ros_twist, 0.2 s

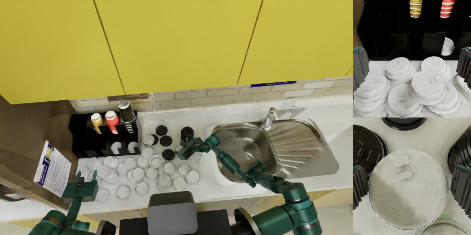R 510 -71 59, 43 37 -82, 65 -76 0, 75. L 361 461 168, 94 -3 -35, -3 -100 0, 80. Camera -96 -13 1300, 57 -3 -82, -9 -100 -2

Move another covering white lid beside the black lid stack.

right_twist: {linear: {x: -0.003, y: 0.005, z: -0.041}, angular: {x: 0.03, y: -0.02, z: 0.01}}
right_gripper: {position: 0.072}
left_twist: {linear: {x: 0.000, y: 0.000, z: 0.000}, angular: {x: 0.00, y: 0.00, z: 0.00}}
left_gripper: {position: 0.080}
